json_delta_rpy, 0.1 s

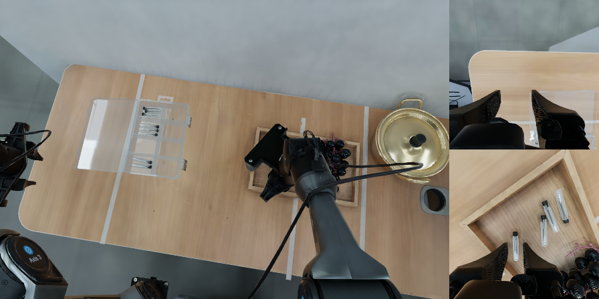R 321 -100 31, 1 0 -100, 84 -54 1, 25. L 224 446 106, 3 3 -100, 100 6 3, 49. Camera 165 8 750, 27 5 -96, 18 -98 0

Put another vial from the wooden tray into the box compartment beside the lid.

{"right": {"position": {"x": -0.2, "y": 0.2, "z": -1.9}}, "left": {"grip": 0.51}}
